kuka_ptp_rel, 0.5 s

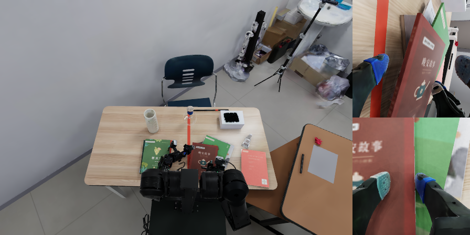R joints -29 14 -15 94 24 -21 -4, 229 -160 50, 79 -7 -61, -16 -98 -10, 31. L joints -4 -4 14 64 -69 -12 38, 304 -10 62, 52 -73 -44, 9 -47 88, 83. Camera -174 41 1218, 53 3 -85, 3 -100 -2

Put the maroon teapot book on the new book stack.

R: PTP_REL {A1 0.24, A2 0.22, A3 0.16, A4 -0.42, A5 0.28, A6 0.62, A7 0.12}
R: GRIP(30.0)
L: PTP_REL {A1 -3.07, A2 2.02, A3 6.69, A4 -4.46, A5 -1.02, A6 1.16, A7 -6.24}
L: GRIP(81.3)
